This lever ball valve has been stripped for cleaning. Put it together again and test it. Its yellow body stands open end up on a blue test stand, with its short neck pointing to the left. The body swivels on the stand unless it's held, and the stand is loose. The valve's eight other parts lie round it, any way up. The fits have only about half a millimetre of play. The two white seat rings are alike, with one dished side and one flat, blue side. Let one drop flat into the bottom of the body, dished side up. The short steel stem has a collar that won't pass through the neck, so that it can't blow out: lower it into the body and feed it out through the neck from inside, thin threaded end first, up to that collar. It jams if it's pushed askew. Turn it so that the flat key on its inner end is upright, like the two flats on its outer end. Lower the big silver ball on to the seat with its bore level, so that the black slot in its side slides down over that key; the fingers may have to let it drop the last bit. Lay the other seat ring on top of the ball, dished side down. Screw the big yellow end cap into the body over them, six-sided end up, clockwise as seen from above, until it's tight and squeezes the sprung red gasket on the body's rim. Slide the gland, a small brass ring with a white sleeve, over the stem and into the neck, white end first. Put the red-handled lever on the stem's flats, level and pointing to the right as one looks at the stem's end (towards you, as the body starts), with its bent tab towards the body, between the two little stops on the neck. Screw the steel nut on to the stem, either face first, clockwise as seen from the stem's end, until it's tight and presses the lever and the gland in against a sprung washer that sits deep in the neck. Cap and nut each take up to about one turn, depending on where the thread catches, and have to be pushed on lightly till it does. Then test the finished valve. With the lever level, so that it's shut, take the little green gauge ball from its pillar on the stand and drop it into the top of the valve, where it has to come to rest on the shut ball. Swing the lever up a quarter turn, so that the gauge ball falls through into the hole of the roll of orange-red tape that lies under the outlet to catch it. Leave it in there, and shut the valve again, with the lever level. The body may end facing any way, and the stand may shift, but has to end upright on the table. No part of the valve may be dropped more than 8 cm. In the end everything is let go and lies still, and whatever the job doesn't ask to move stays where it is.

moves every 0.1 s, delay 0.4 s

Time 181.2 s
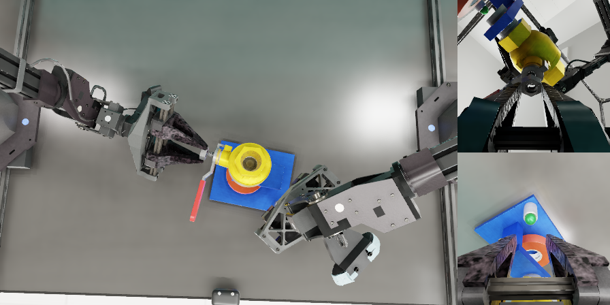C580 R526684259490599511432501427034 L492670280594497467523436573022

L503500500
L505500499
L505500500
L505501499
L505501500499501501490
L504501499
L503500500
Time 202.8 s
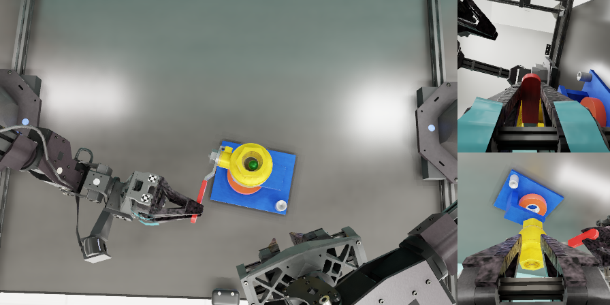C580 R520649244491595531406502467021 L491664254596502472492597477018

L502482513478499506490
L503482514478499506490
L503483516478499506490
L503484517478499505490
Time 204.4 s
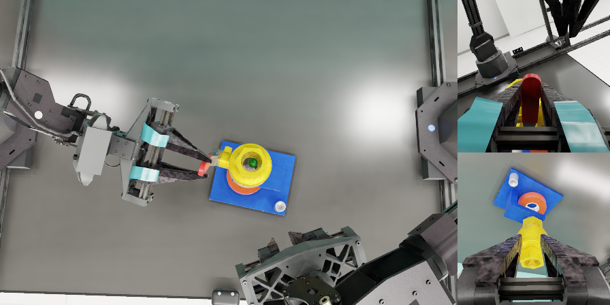C580 R520649244490595531405501468021 L495646270595502470470526408018

L504498512492498502490
L504499514491498502490
L505499515489498503490
L505499516488498503490
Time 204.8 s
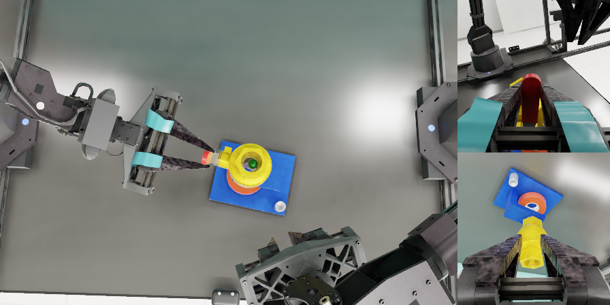C580 R520649244490595531405501468021 L496645273595502470470512405018

L504499514490498502490
L504499511494498501490
L503500508497498501490
L503500507
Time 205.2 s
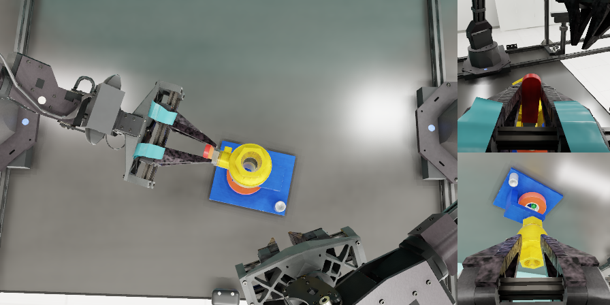C580 R520649244490595531405501468021 L496645276595502469469502405018

L503499507
L503500507
L502500507
L502501506
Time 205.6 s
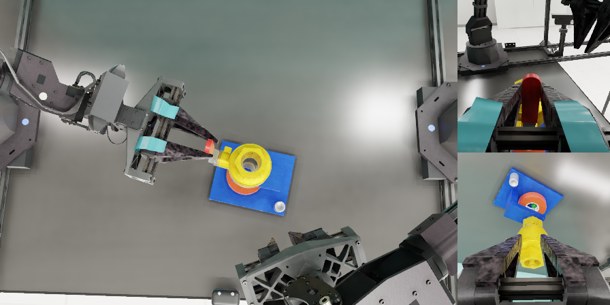C580 R520649244490595531405501468021 L497645277595502469469498405018

L502500505
L502500505
L502500505
L502500505
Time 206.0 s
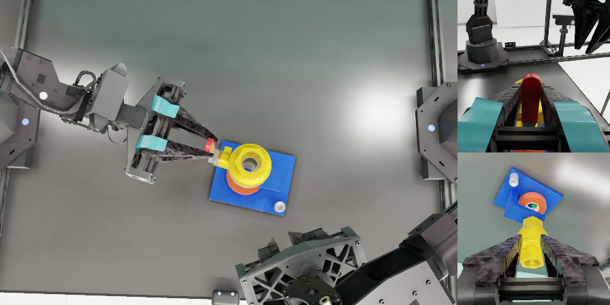C580 R520649244490595531405501468021 L497645277595502470470496405019

L501500505
L501500504
L501500504
L501500503
L501500502
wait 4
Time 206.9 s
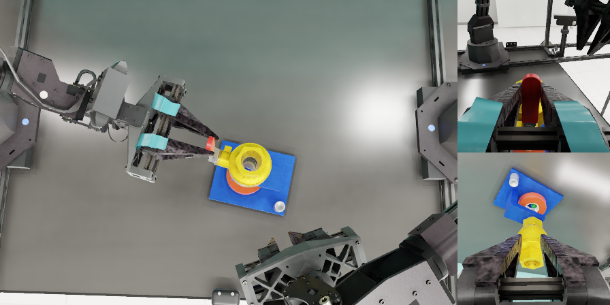C580 R520649244490595531405501468021 L497644278595502470470496405019

hold
hold
hold
hold
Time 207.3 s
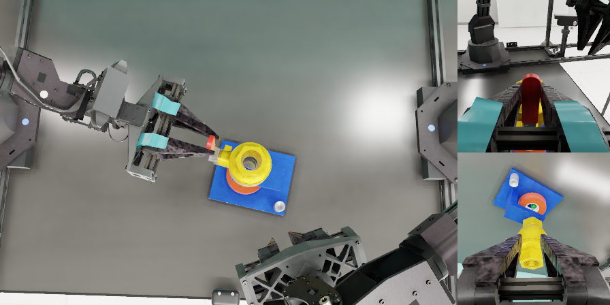C580 R520649244490595531405501468021 L497644278596502471471496405018

hold
hold
L498501493507500497490
L496501487515500495490
